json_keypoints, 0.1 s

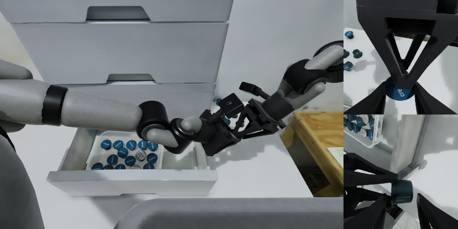R 344 -128 232, -9 55 -83, 24 -80 -56, 37. L 342 -102 225, 22 -84 -50, -97 -26 0, 35. Base. Camera 64 61 596, 70 0 -72, 0 -100 0
{"right": {"points": [354.5, -194.0, 331.3, 337.1, -104.9, 247.9, 351.0, -150.4, 216.0]}, "left": {"points": [315.3, -1.8, 285.1, 315.3, -109.0, 224.6, 368.2, -95.0, 224.6]}, "base": [0.0, 0.0, 0.000]}

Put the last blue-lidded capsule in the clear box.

{"right": {"points": [357.0, -203.0, 351.0, 337.1, -115.7, 265.9, 356.4, -161.6, 234.7]}, "left": {"points": [315.7, -1.4, 285.3, 316.7, -108.3, 224.9, 367.6, -94.8, 224.8]}}
